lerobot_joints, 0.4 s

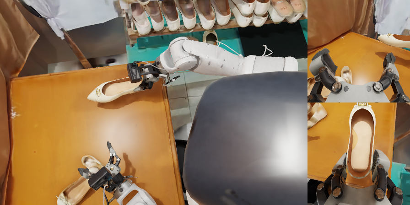R joints -105 -60 102 -126 -52 -23 54, 383 -242 154, 66 43 -62, 54 -84 -1, 58. L joints 99 -80 -72 -107 86 -10 4, 435 68 193, 87 -50 0, -50 -87 1, 119. Camera 218 31 1030, 7 -24 -97, -96 -28 0
{"right_j1.pos": -104.6, "right_j2.pos": -60.2, "right_j3.pos": 101.8, "right_j4.pos": -126.1, "right_j5.pos": -51.8, "right_j6.pos": -22.6, "right_j7.pos": 54.0, "right_grip.pos": 49, "left_j1.pos": 98.9, "left_j2.pos": -80.5, "left_j3.pos": -71.7, "left_j4.pos": -106.9, "left_j5.pos": 85.9, "left_j6.pos": -9.9, "left_j7.pos": 3.5, "left_grip.pos": 99}

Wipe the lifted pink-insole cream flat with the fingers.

{"right_j1.pos": -131.0, "right_j2.pos": -71.0, "right_j3.pos": 119.2, "right_j4.pos": -131.6, "right_j5.pos": -56.3, "right_j6.pos": -27.3, "right_j7.pos": 38.7, "right_grip.pos": 16, "left_j1.pos": 98.9, "left_j2.pos": -80.5, "left_j3.pos": -71.7, "left_j4.pos": -106.9, "left_j5.pos": 85.9, "left_j6.pos": -9.8, "left_j7.pos": 3.6, "left_grip.pos": 100}
